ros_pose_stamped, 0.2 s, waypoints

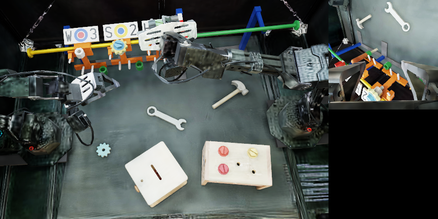R 207 18 385, 83 22 -52, 22 -97 -7, 25. L 55 174 283, 24 -65 -72, -4 74 -67, 62. Camera -309 23 1003, 37 -1 -93, -6 -100 -2
right_pose: {position: {x: 0.2066, y: 0.0183, z: 0.3853}, orientation: {x: -0.868, y: -0.078, z: -0.483, w: 0.086}}
right_gripper: {position: 0.0249}
left_pose: {position: {x: 0.0545, y: 0.1744, z: 0.2826}, orientation: {x: -0.062, y: 0.926, z: -0.356, w: 0.107}}
left_gripper: {position: 0.0615}

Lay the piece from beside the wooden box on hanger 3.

right_pose: {position: {x: 0.2124, y: 0.0218, z: 0.3805}, orientation: {x: -0.849, y: -0.088, z: -0.517, w: 0.070}}
right_gripper: {position: 0.0000}
left_pose: {position: {x: 0.0281, y: 0.1985, z: 0.2657}, orientation: {x: -0.111, y: 0.919, z: -0.377, w: 0.020}}
left_gripper: {position: 0.0627}
